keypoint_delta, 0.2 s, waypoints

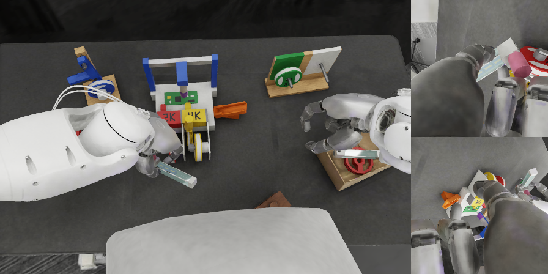R 210 644 258, -40 90 -17, -3 -19 -98, 30, tips -41 -74 199, -37 -111 197, -16 -72 106, 1 -77 95, 21 -84 84. L -95 713 215, -17 96 -22, 50 27 82, 15, tips -41 83 195, -41 108 195, -17 71 106, 1 78 96, 18 81 87. Camera 840, 0 93 37, 100 0 0

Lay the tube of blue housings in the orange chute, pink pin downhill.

R457481501479492484474477479t500500500i500500500l500500500 L548473520490491459512495481t500499500i500500500r500500500
